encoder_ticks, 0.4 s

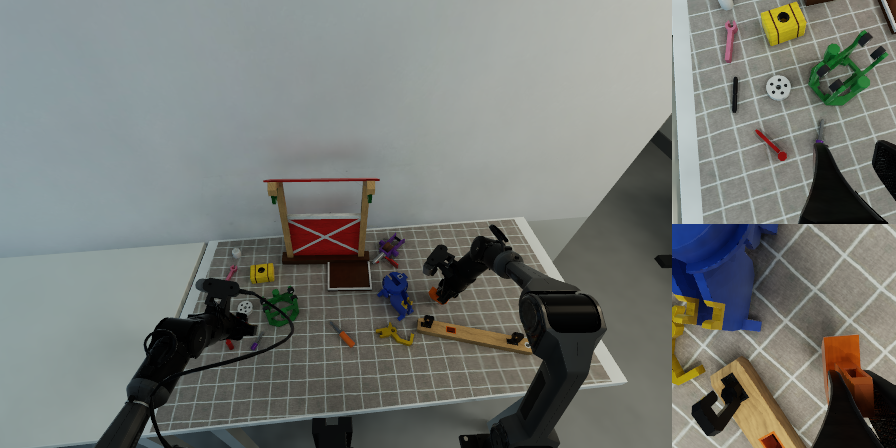R joints 0 107 -69 17 48 -56, 371 -276 62, 17 18 -97, 73 -68 0, 12. L joints -10 60 -44 -2 46 -1, 267 251 165, 51 -13 -85, -24 -97 0, 34. Camera -101 43 889, 67 -4 -75, -6 -100 0
2045,3266,1268,2238,2592,1407,12,1933,2732,1547,2028,2571,2036,34

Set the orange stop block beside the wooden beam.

2041,3269,1270,2254,2580,1390,0,1933,2732,1547,2028,2571,2036,33
